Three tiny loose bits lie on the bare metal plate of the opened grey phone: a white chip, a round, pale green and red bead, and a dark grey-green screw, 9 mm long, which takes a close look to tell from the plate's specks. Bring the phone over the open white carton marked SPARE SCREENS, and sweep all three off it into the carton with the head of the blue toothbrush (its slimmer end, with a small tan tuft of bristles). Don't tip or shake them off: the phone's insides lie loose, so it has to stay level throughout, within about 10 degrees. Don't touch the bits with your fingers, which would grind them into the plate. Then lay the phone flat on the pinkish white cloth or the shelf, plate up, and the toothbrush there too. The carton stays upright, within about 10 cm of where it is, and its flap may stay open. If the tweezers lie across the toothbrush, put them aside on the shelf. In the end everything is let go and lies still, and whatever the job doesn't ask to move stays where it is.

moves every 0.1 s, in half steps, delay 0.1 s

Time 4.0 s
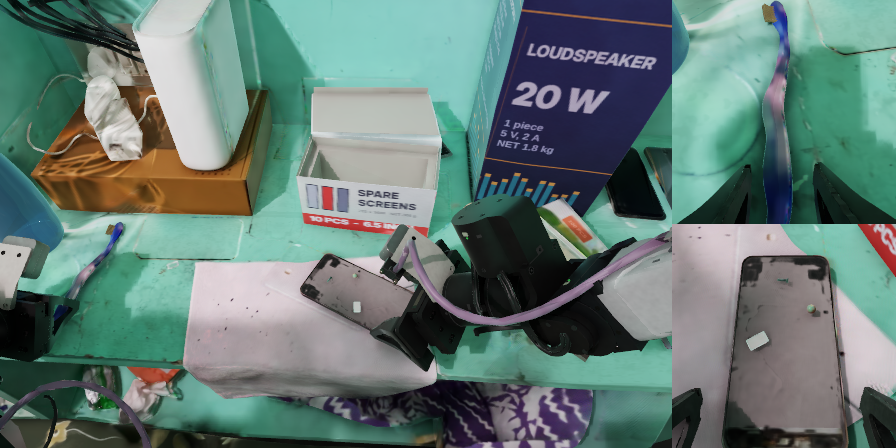C550 R516626324438570535549500587090 L410629325516570570598497481035

R499512506 L487510511507498508500
R500512504 L490510510506498506500
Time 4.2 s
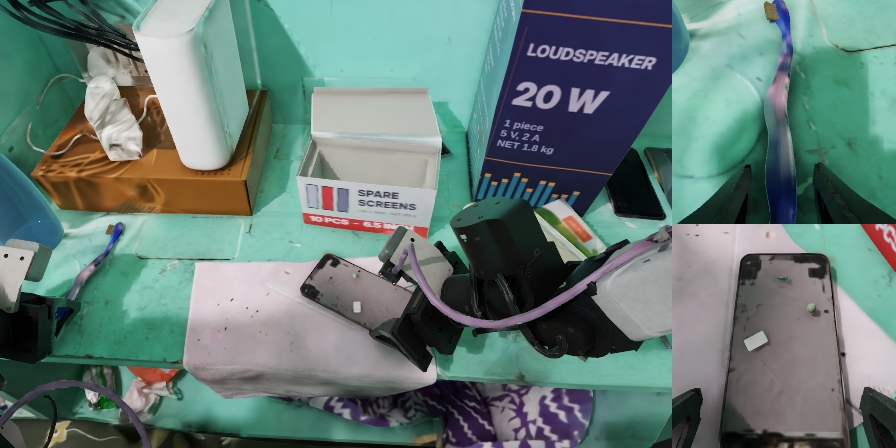C550 R516627324438570535549500587090 L409630326516569571598498480035

R503514504 L495514504503498504500
R504516502500500500500 L498514499499498502500
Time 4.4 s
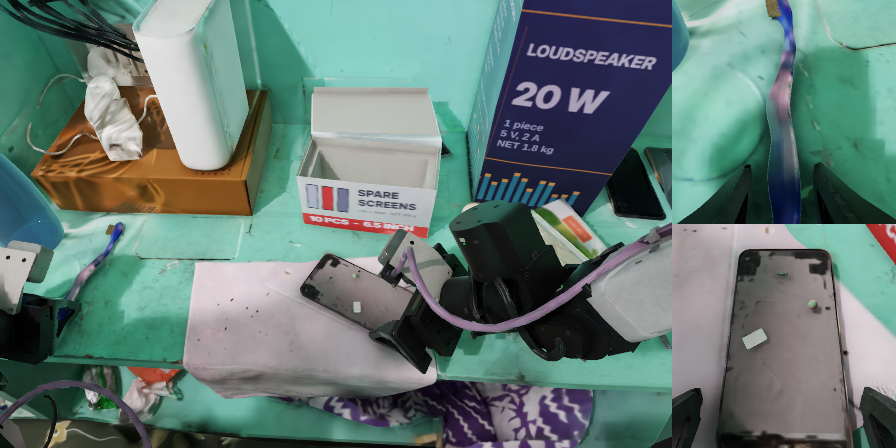C550 R516628324438570535549500587090 L409631327515568571598499480035

R504510502 L500512496
R501504503 L502512492
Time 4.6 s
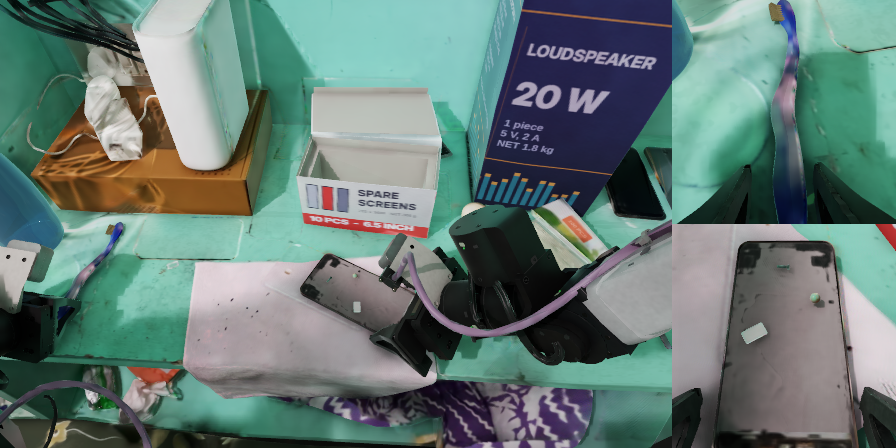C550 R517629323438570535549500587090 L409631327515568572598500480035

R500498504 L503512490494496499500
R503500504 L503512490495496497500
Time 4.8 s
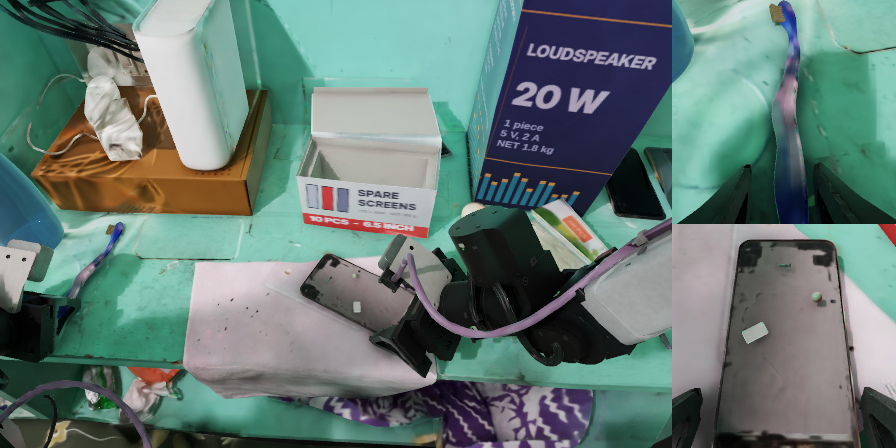C550 R516629323437570535549500587090 L409631327515568572598500480035

R503502504 L503512490495496497500
R503502504 L503512490494496499500
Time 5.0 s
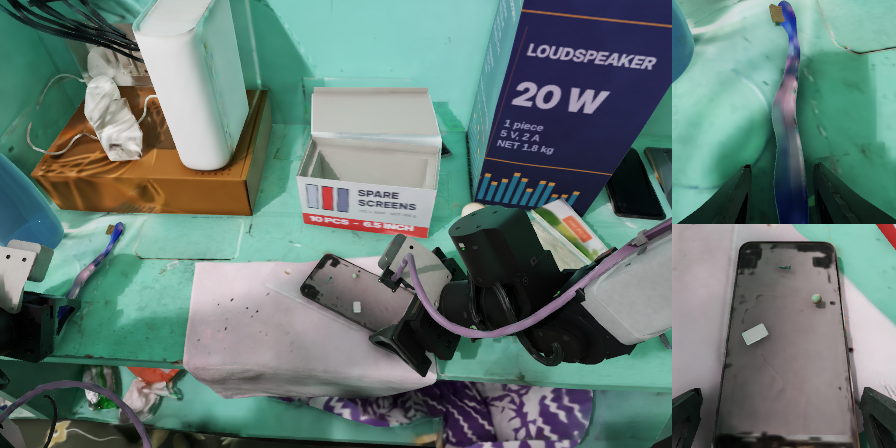C550 R516629323437569535549500587090 L408631327515567572598500480035

L503512490494496499500
L503512490494498499500
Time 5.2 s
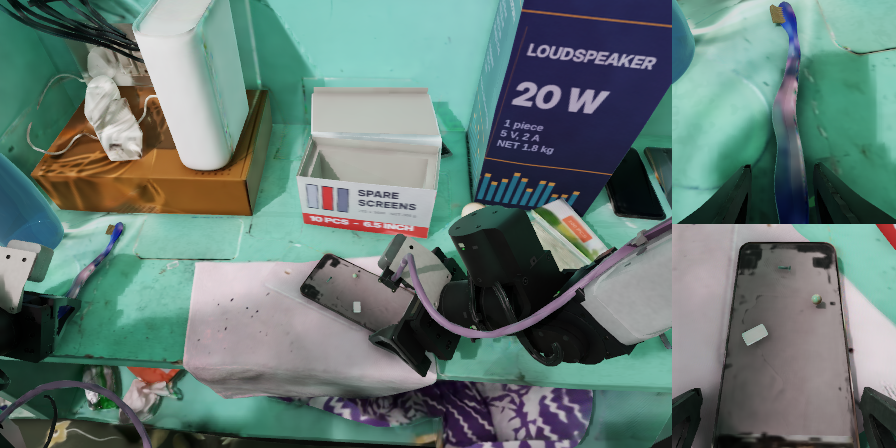C550 R516629323437570535549500587090 L408631327514567573598500480035

L501512489494496499500
L503512490494498499500
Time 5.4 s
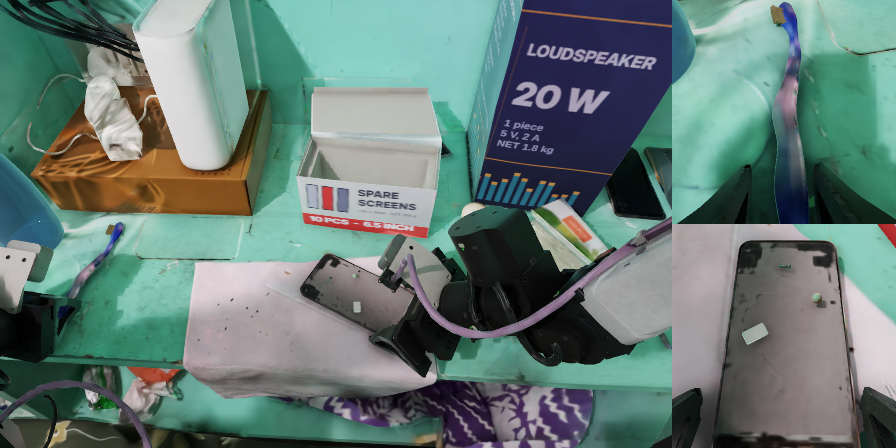C550 R516629323437570535549500587090 L408631327514567573598500481035

L503510490494498499500
L503510490492498498500
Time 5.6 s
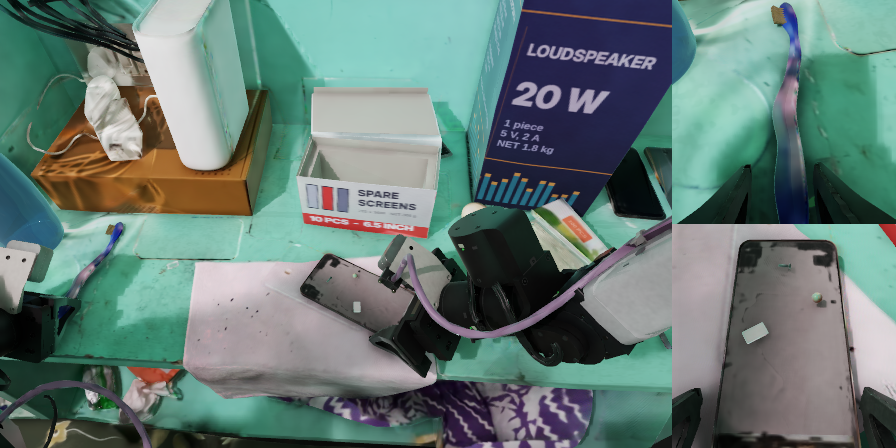C550 R516629323437570535549500587090 L408631327514567573598500481035

L503510490492498498500
R504502502 L506506494495500497491
R504504502 L505500498496500498491
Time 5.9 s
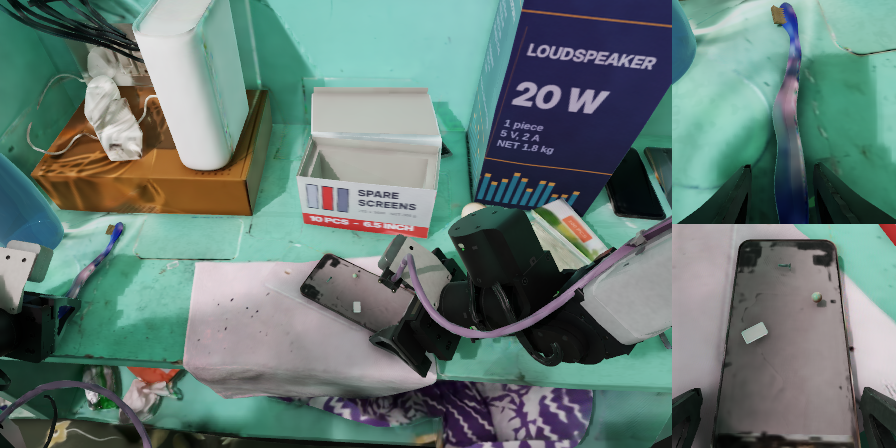C550 R516629323437570535549500587090 L408631327514567573598500481031

R504504500500500500460 L505500498496500498470
R501502498500500500460 L505500498496500498474
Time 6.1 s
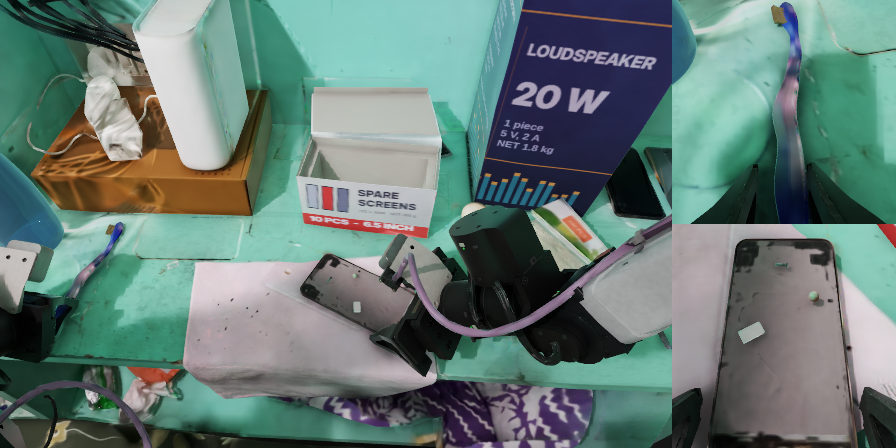C550 R517630324437570535549500587077 L409631327513567573598501481015

R502502496500500500460 L504502497497500496486
R502502496500500500460 L504502497497500496486
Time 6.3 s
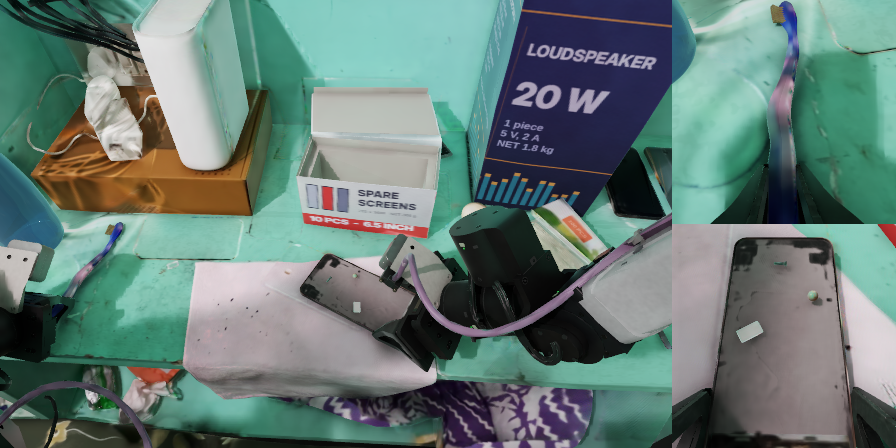C550 R517630324437570535549500587077 L409631327513568572598500481015

R501500498500500500460 L504502497497500496486
R501492498 L505492498
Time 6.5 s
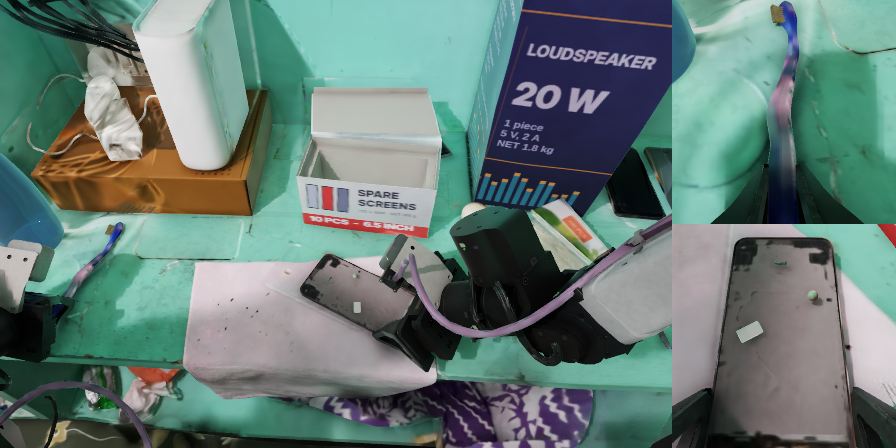C550 R517630324437570535549500587077 L409631327513568572598500481015

R501484498 L505478498499502497490
R505468496497500496490 L512452495501504494490
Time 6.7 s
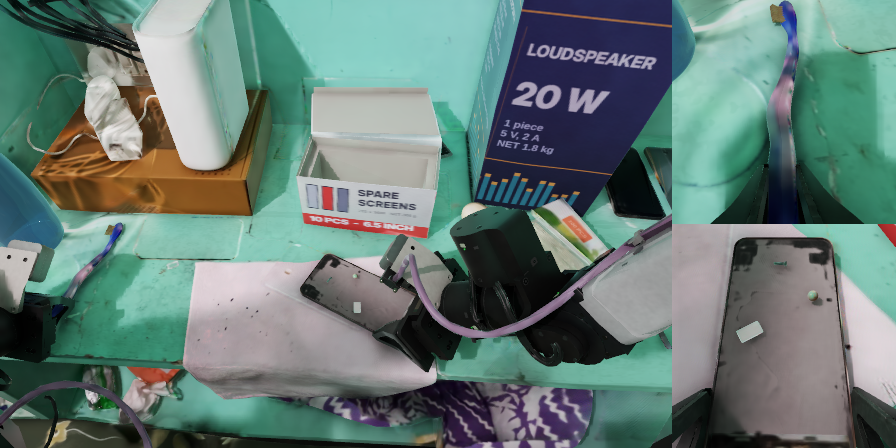C550 R517630323438570535549500587077 L409631326514569571598499482015

R506454494496500495490 L516430495503506490490
R509438496496502495490 L527406501506510485490
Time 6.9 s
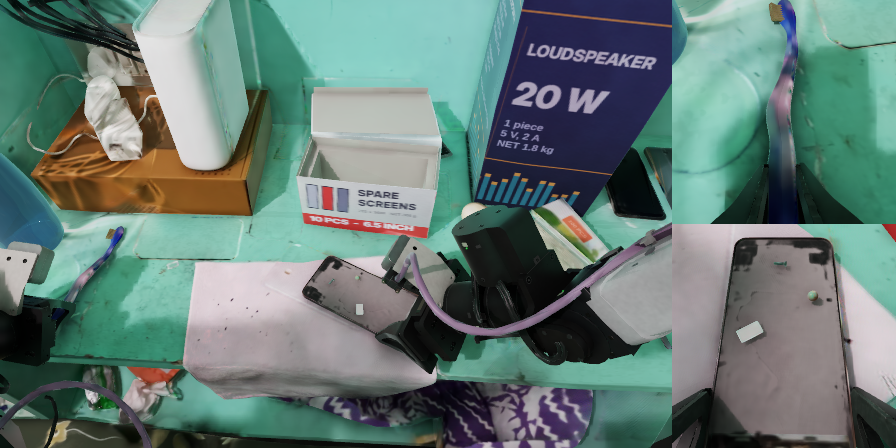C550 R518628322439572534549501587077 L411628325515570570598497482015

R509430500494504494490 L539398503505512478490
R514420503494506494490 L569396503503514465490
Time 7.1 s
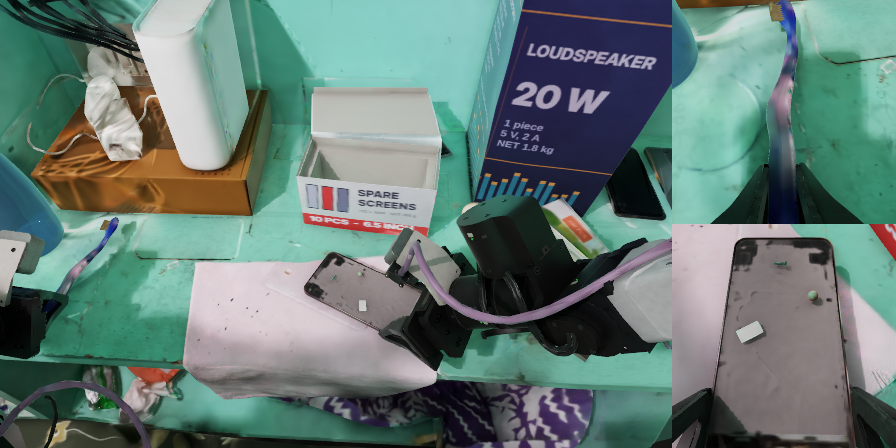C550 R518622322439572534549501587077 L411621325516570570598496482015

R519414506492510493490 L593398505500516457490
R523402512496512495490 L614392512499520452490
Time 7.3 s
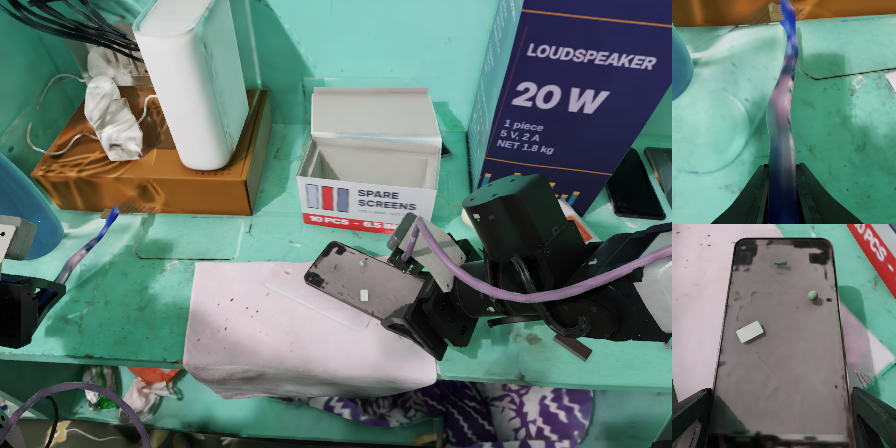C550 R519616323440572534550502586077 L417615324524570568597488478015

R522394519499512497490 L620388517500520450490
R529400530502514501490 L623382525503522449490
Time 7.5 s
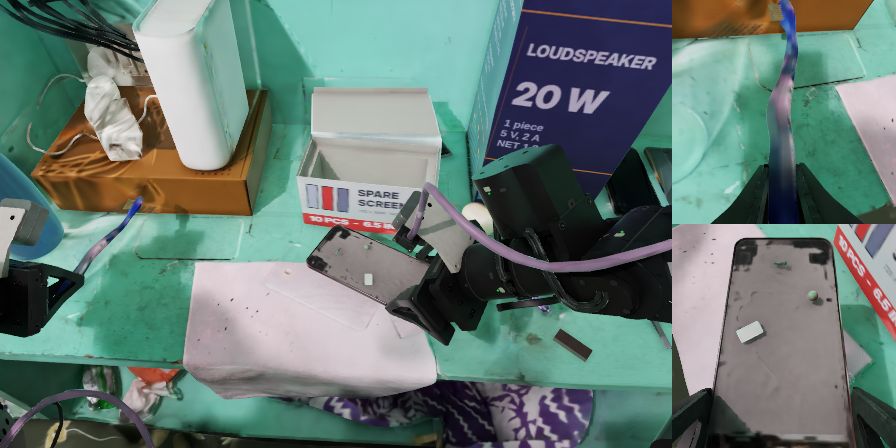C550 R520608324440572535552501585077 L427609324536569563593477472015

R535410537505516503490 L624378531505520448490
R547430548506516506490 L629378535506524447490
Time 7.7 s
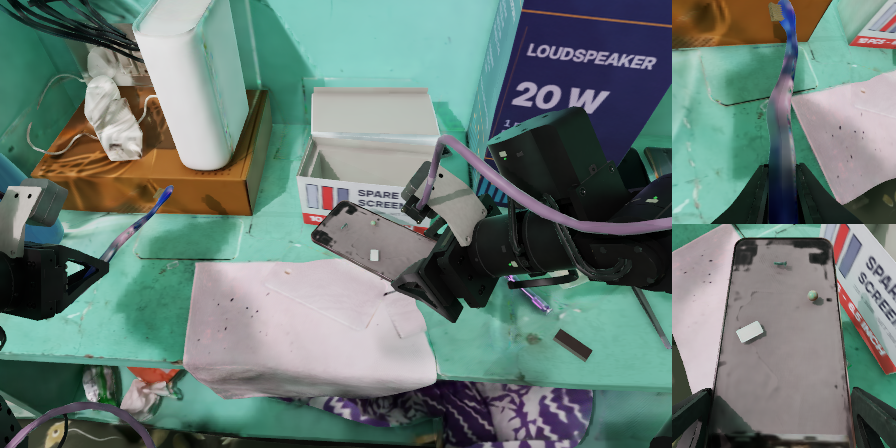C550 R523602328442572539557501582077 L436603324547566558588466467015

R552442555508516507490 L635376541508526443490
R558452565510516507490 L636380546508528443490
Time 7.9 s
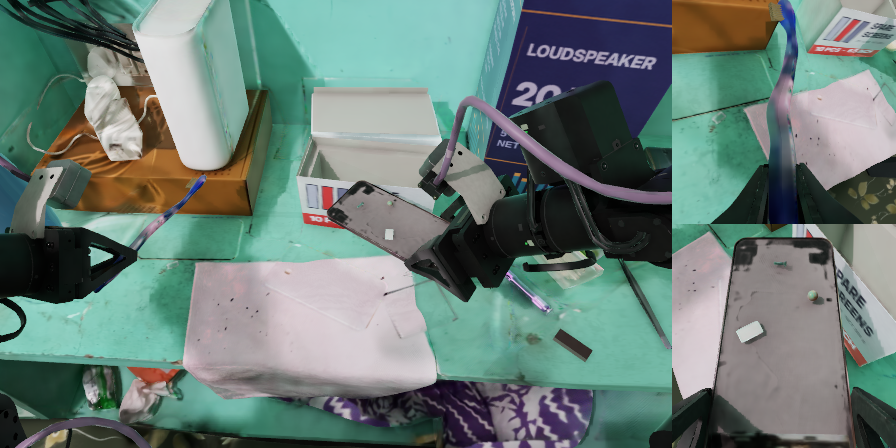C550 R528600332445572543562502578077 L447598325559563551581455463015

R559456571512516507490 L641382551511530442490
R554466568512512507490 L643384555512532440490
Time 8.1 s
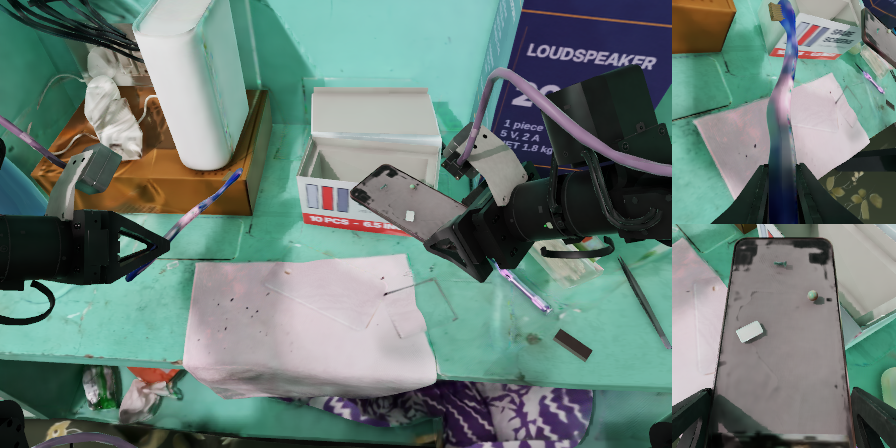C550 R535598337447571547568501574077 L457596326569559542572444461015

R549474565512510507490 L645386556514534440490
R536482556512506507490 L647392557514536437490
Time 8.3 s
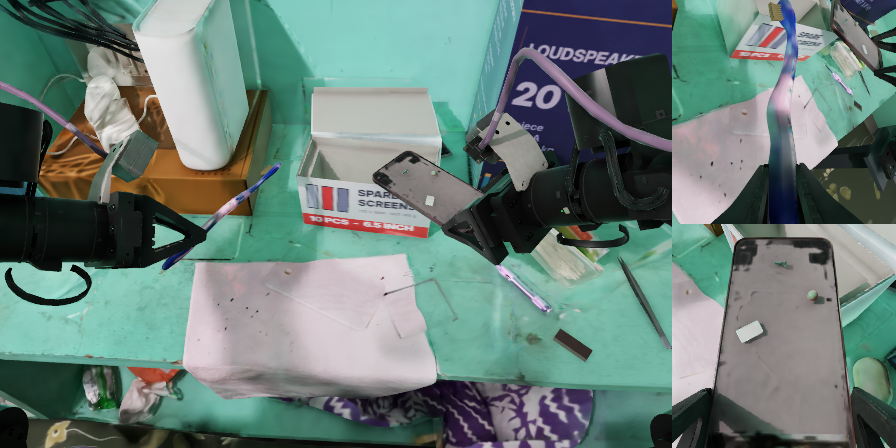C550 R541600341450572549572502570077 L467595328578554533563433460015

R525482550515502506490 L648394555512540436490
R513480539513498505490 L649396553513540434490
